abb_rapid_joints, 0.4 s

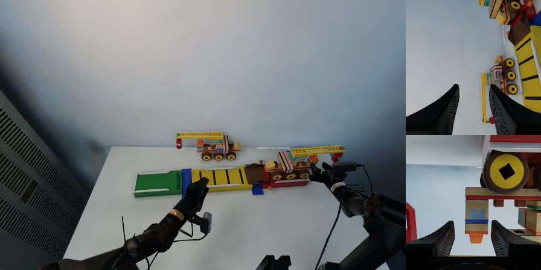R joints -32 105 -37 -44 -53 17, 423 -405 131, 96 7 -27, -8 100 -1, 45. L joints -46 62 -19 -19 -34 99, 257 85 244, 82 -57 -9, -11 0 -99, 38. Camera -112 80 872, 70 2 -72, 1 -100 -1
T_ROB_R: MoveAbsJ [-31.9,105.1,-37.4,-43.6,-53.4,17.3], vmax, fine, tool0;
T_ROB_R: g_MoveTo 45.3;
T_ROB_L: MoveAbsJ [-45.6,61.8,-19.3,-18.6,-34.5,99.4], vmax, fine, tool0;
T_ROB_L: g_MoveTo 38.5;

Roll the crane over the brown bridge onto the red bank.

T_ROB_R: MoveAbsJ [-36.9,98.7,-32.3,-49.8,-54.8,21.4], vmax, fine, tool0;
T_ROB_R: g_MoveTo 45.6;
T_ROB_L: g_MoveTo 39.7;
